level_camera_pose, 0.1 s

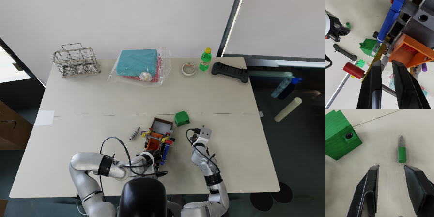R 181 948 366, 12 61 78, 96 14 -26, 31. L -18 856 257, 41 73 54, -89 46 5, 14. Camera 995, 1 88 48, 100 -1 0
R545737342512561578596514474031 L496714314541573554411546505014

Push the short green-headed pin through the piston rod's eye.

R549740342525561575595500469032 L496714314541573555411546505014
